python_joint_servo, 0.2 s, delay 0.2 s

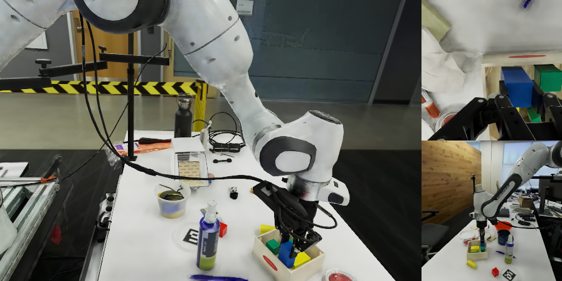R joints 0 49 -1 -93 -1 142 -19, 675 -8 90, -2 -2 -100, -34 94 -1, 31. Camera 354 -507 607, 18 90 -41, 98 -15 9
arm.servo_j([0.000, 0.853, -0.009, -1.627, -0.012, 2.475, -0.337])
arm.gripper.move(0.031)

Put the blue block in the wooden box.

arm.servo_j([-0.016, 0.911, 0.006, -1.597, -0.010, 2.521, -0.374])
arm.gripper.move(0.000)
